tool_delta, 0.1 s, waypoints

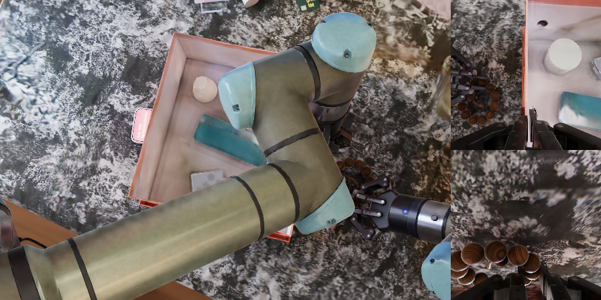R 254 923 41, -65 72 23, -33 0 -94, 20. L 152 793 130, 2 96 -27, -96 10 25, 4. Camera 959, 0 99 16, 100 0 0

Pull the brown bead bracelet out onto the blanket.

R516503491499501500480 L495493521496500499496
